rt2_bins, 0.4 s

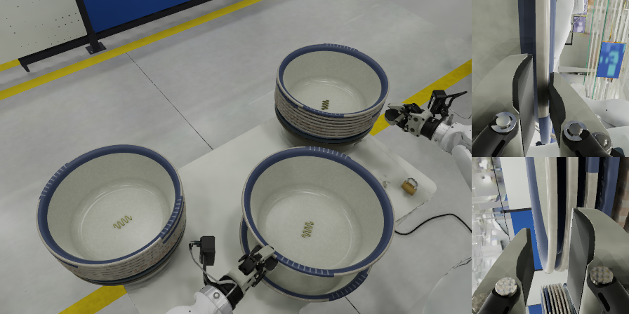R 553 -404 258, 98 14 -14, -14 -2 -99, 21. L 385 182 289, 21 -97 -12, 2 -12 99, 9. Camera 145 430 1043, 51 -35 -78, -56 -83 0

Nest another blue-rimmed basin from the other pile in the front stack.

0 142 132 128 128 128 128 215 129 130 88 131 128 127 255
